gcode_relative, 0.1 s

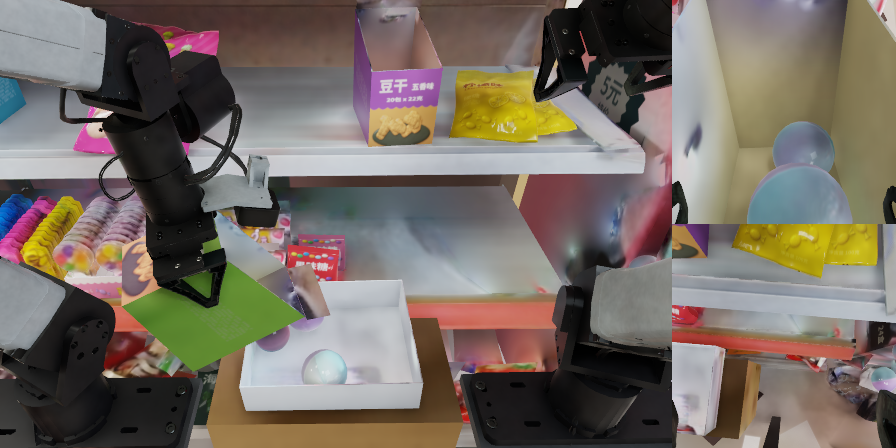R 201 -259 146, 58 7 -81, 13 -99 0, 97. L 150 145 -47, 7 -13 -99, -95 -30 -3, 94. Camera -237 2 306, 80 -2 -60, -2 -100 0

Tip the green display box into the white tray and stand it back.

T1 G91 G1 X0.0 Y0.0 Z0.0 A0.0 B0.0 C0.0 S98.2
T2 G91 G1 X2.6 Y2.2 Z-0.4 A3.3 B1.3 C-1.1 S88.2
